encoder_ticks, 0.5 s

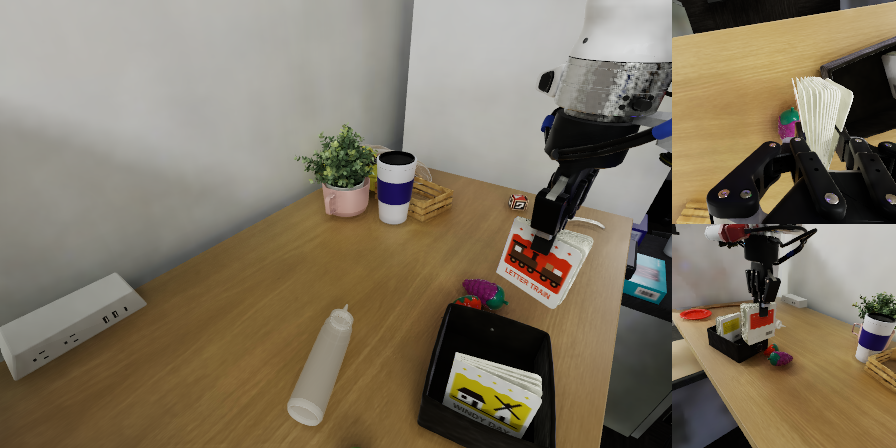R joints 13 0 -5 -137 1 138 16, 490 71 181, 1 2 -100, 17 99 2, 32. Camera 482 518 443, 54 -64 -54, -78 -62 -3
2195,2043,1992,488,2060,3613,2225,32

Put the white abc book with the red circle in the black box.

2238,2085,2039,554,2045,3578,2142,0
